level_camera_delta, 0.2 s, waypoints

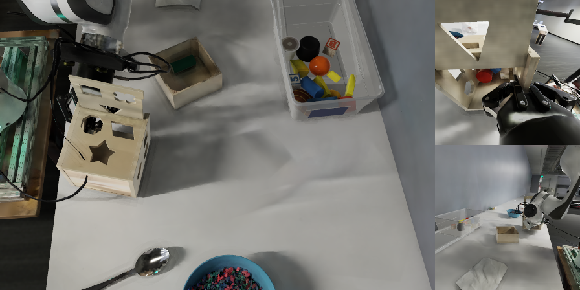R -288 757 392, -20 41 -89, -98 -14 16, 11. Camera 842, 0 89 45, 100 0 0

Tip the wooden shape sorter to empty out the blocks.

R504496504469492497489
